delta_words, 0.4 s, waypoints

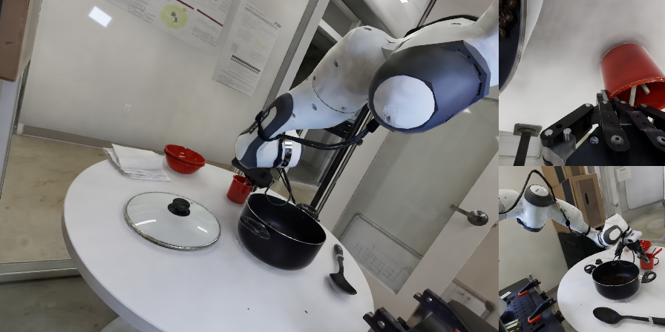R 142 297 885, 14 88 46, -90 -8 43, 6. Camera 369, 11 24 96, 92 -40 0

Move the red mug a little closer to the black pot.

R right 2 down 2 away 3 tipaway 1 cw 1 close 6
